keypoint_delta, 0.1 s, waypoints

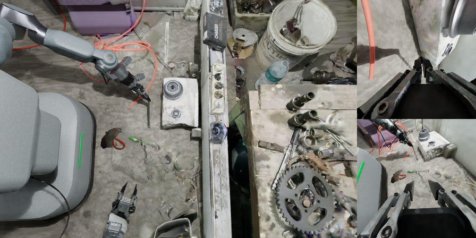R -210 963 -60, 11 64 76, 96 13 -25, 39. L -165 1090 373, 56 73 -40, 70 -67 -23, 4. Camera 1185, -1 97 24, 100 1 0

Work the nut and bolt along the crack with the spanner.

R500500501496500501504501499 L498548474496495490501489484
